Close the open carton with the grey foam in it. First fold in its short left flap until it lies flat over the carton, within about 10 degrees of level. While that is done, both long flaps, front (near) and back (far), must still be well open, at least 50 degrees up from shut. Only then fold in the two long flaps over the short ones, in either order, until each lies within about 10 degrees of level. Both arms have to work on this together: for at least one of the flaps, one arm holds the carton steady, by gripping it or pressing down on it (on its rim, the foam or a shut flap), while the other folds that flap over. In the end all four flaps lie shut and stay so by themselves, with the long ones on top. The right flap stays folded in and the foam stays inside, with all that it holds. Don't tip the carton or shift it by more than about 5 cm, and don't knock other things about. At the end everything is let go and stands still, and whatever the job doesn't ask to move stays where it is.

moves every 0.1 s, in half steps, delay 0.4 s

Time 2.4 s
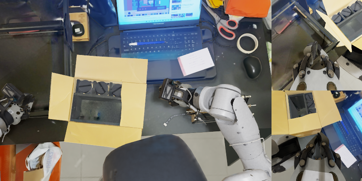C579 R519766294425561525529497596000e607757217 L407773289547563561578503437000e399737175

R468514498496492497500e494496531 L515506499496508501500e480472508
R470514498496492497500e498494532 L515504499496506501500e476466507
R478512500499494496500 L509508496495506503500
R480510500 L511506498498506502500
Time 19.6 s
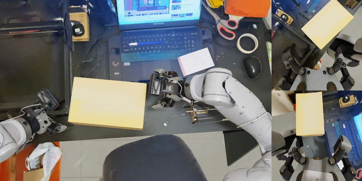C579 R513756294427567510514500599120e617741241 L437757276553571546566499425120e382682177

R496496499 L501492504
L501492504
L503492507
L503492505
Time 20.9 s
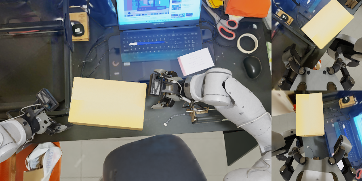C579 R513755293427567510513500599120e617741242 L437757276553571546566499425120e382682177

L503492505
L501494504
L501494504
L501492504
L501492506
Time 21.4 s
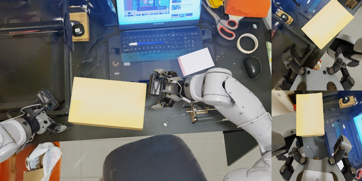C579 R513755293427567510513500599120e617741242 L437757276553571546566499425120e382682177

done
